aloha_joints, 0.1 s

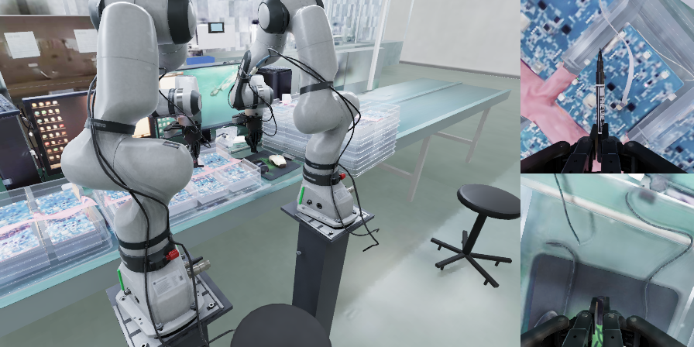R joints 3 21 -13 -135 14 153 -41, 495 -387 46, -2 3 -100, 34 -94 -4, 10. L joints -44 22 6 -122 -5 144 -81, 448 -48 88, -2 1 -100, 73 -69 -2, 9. Camera -581 424 647, 69 -54 -48, -62 -79 1
[-0.762, 0.392, 0.103, -2.137, -0.082, 2.508, -1.422, 0.10, 0.060, 0.373, -0.220, -2.349, 0.238, 2.673, -0.720, 0.11]

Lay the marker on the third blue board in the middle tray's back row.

[-0.760, 0.421, 0.101, -2.118, -0.083, 2.537, -1.416, 0.00, 0.085, 0.390, -0.233, -2.360, 0.206, 2.725, -0.703, 0.00]
